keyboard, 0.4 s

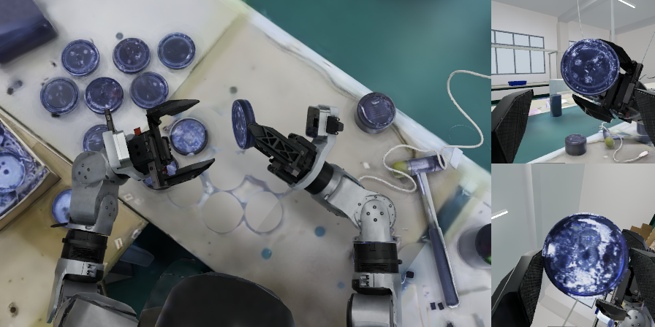R 2 748 209, -78 -44 46, -29 89 36, 64. L -63 767 204, 88 -43 22, 26 4 -96, 77. Camera 973, 0 98 21, 100 0 0

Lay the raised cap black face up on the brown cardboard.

R> a1 f1 x24 L> d3 r2 s1 i1 e1 l1
